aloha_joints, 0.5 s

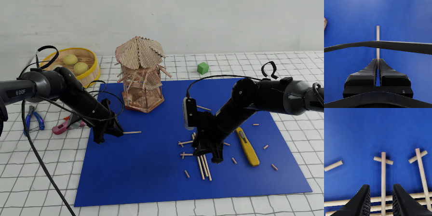R joints 27 110 -69 29 46 -79, 304 -44 48, -2 39 -92, 100 0 -2, 19. L joints -4 114 -75 -34 58 -75, 371 181 41, -1 -47 -88, -100 -3 3, 2. Camera 27 60 535, 66 -2 -75, -3 -100 0
[-0.070, 1.994, -1.305, -0.599, 1.011, -1.317, 0.02, 0.473, 1.914, -1.207, 0.506, 0.809, -1.374, 0.19]

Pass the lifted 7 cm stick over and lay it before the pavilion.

[-0.050, 2.031, -1.303, -0.607, 0.976, -1.272, 0.00, 0.473, 1.914, -1.207, 0.506, 0.808, -1.374, 0.20]
